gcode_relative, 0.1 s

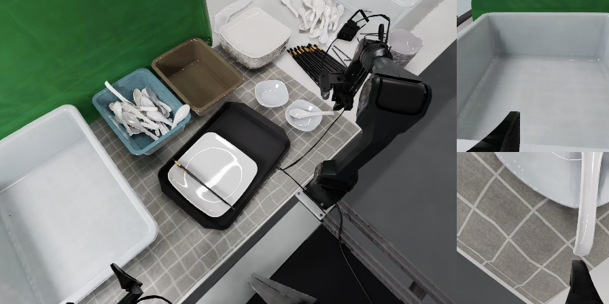R 159 -542 96, -1 -2 -100, 71 -70 1, 32. L 184 305 193, 98 4 -18, 3 -100 -2, 98. Camera 34 60 774, 31 -28 -91, -66 -75 0

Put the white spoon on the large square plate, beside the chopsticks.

T1 G91 G1 X0.0 Y0.0 Z0.0 A0.0 B0.0 C0.0 S33.2
T2 G91 G1 X0.0 Y0.0 Z0.0 A0.0 B0.0 C0.0 S99.8
